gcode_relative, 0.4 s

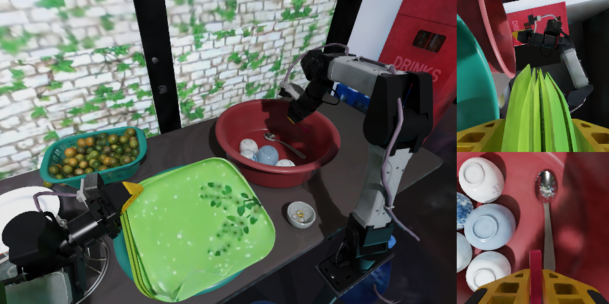R 419 -419 176, 40 3 -92, 23 -97 6, 7. L 283 128 238, 21 -98 6, -17 2 99, 46. Camera -87 117 651, 65 -36 -67, -48 -88 0

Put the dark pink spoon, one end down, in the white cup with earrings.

T1 G91 G1 X-39.0 Y27.1 Z0.4 A1.0 B-2.2 C-0.1 S2.3
T2 G91 G1 X0.0 Y0.0 Z0.0 A0.0 B0.0 C0.0 S2.0
